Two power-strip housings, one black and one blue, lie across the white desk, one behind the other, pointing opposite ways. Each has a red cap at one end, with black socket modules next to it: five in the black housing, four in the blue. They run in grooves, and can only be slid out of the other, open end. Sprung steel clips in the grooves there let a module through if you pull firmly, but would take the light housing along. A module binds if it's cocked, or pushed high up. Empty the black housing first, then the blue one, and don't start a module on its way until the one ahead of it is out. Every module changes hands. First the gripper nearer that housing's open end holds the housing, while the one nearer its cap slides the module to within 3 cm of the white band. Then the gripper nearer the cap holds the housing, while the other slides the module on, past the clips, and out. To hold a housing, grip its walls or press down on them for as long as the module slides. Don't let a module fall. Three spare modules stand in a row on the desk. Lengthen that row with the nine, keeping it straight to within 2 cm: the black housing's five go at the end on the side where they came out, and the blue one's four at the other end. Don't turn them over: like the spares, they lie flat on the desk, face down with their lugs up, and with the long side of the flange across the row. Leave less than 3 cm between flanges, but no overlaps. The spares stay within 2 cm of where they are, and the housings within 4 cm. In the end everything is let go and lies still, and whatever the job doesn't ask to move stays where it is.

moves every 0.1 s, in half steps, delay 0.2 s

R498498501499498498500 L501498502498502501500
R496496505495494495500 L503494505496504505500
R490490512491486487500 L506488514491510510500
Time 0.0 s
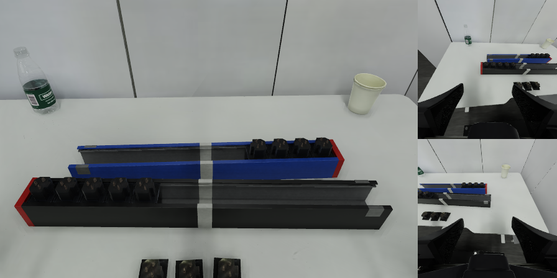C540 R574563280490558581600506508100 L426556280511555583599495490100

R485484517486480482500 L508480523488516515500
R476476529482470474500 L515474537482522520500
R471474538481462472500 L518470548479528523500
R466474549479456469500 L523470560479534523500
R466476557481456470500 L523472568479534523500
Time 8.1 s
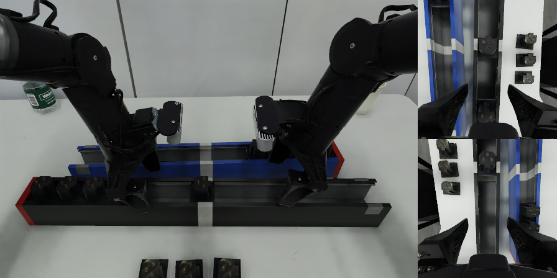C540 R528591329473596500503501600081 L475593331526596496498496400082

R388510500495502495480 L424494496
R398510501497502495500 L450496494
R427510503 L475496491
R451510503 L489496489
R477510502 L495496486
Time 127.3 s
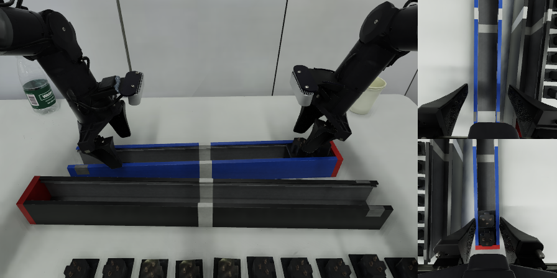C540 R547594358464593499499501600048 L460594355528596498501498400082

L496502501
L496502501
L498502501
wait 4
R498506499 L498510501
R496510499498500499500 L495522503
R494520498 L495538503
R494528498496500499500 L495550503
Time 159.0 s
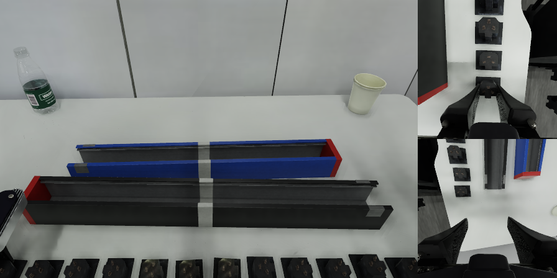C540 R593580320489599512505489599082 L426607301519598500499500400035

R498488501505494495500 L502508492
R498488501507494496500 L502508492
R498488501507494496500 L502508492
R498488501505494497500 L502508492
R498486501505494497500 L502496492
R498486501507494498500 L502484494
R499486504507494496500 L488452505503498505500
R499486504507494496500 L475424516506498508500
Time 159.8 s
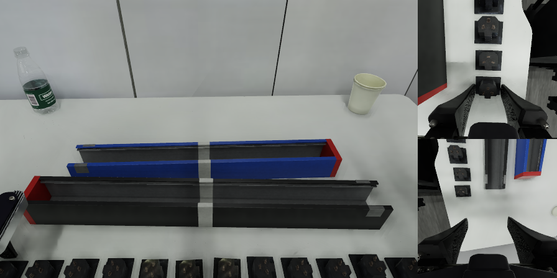C540 R593580319489599512504489599082 L426607301518598501499501400052

R498486501507496498500 L449400542511498511500
R498486501505496497500 L430392558515496514500
R498486501505496497500 L421392569515496514500
R498486501507496498500 L418396571513496514500
R497486503507494496500 L431420554506498508500
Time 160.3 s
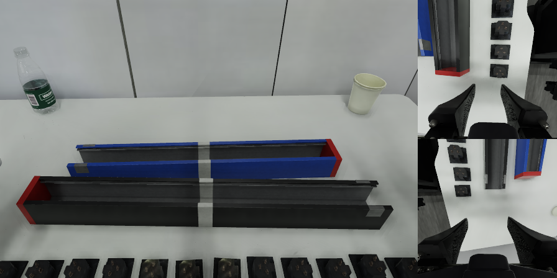C540 R593580319489599512504489599082 L418590310513599509500509400052

R499486504507494496500 L444446537
R498486501505496497500 L469478514
R498486501505496497500 L484494504
R497486503507496498500 L495502496
R497486503507494496500 L495502496
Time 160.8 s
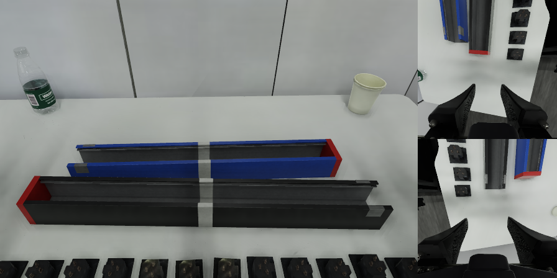C540 R593580319489599512504489599082 L407576320509599515501515401052

R499486504507494496500 L495502496
R498486501507496498500 L495502496
R498486501505496497500 L495502496
R498486501505494497500 L495502496
R497486503507494498500 L495502496
R497486503507496496500 L497502497
R499486504507496496500
R497486503507496498500
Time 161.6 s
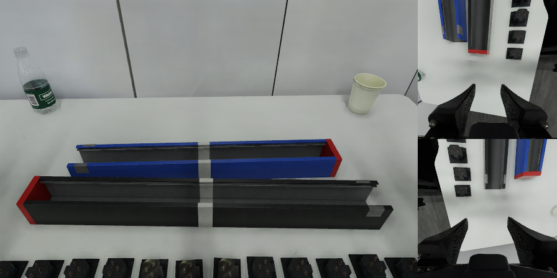C540 R593580319489599512504489599082 L406577320509599514501514401052

R498486501505494497500
R498486501505494497500
R497486503505496497500
R497486503507496496500
R499486504507496496500
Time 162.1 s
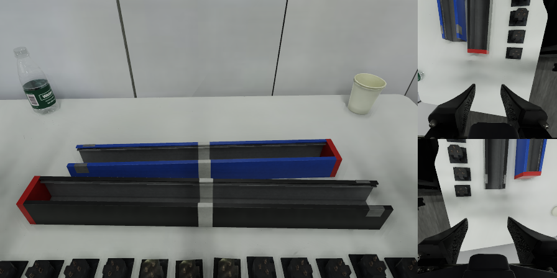C540 R593580319489599512504489599082 L406577320508599513501513401052

R497486503507494496500
R498488501505494497500
R498488501505494497500
R498486501505496497500
R497486503507496496500
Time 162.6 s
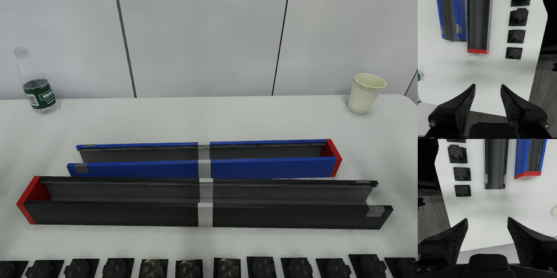C540 R593580319489599512504489599082 L406577320508599513501513401052

R497486503507496496500
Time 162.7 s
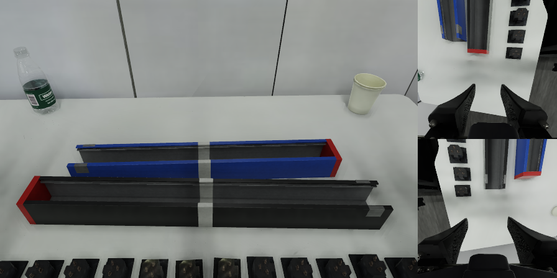C540 R593580319489599512504489599082 L406577320508599513501513401052

done
